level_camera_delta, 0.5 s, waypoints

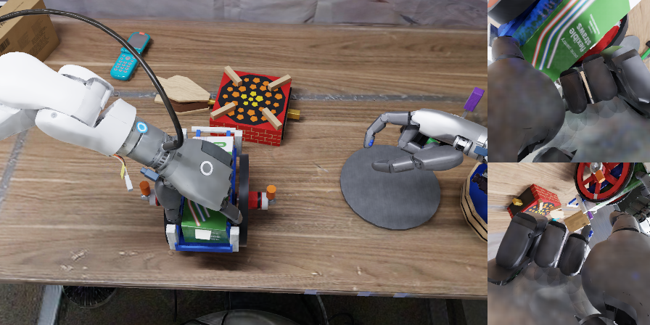R 214 618 437, -83 53 -18, 18 -5 -98, 31, tips -54 -140 239, -50 -179 238, -21 -141 139, -5 -146 136, 10 -155 126. L -60 694 370, -4 98 19, 100 3 7, 69, tips -55 124 231, -57 209 230, -19 147 133, 3 148 132, 18 156 121. Camera 848, 1 83 56, 100 -1 0

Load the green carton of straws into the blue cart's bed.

R500500500500500500502t500499500i501501500m500500500 L500507498500500500459t500499500i500499500m500500500r500500500
